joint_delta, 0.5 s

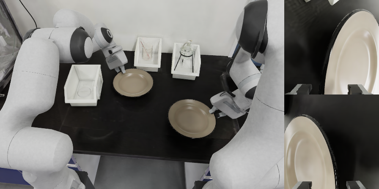R joints 15 19 -31 -146 57 121 -30, 358 -332 66, -12 66 -74, 12 -73 -67, 40. L joints -3 56 -2 -75 -29 99 97, 625 157 56, -48 -47 -74, -51 -53 67, 40. Camera -212 -21 811, 66 4 -75, 7 -100 1

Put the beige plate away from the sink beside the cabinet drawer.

R506523522494537528480498 L494494500476498530504499
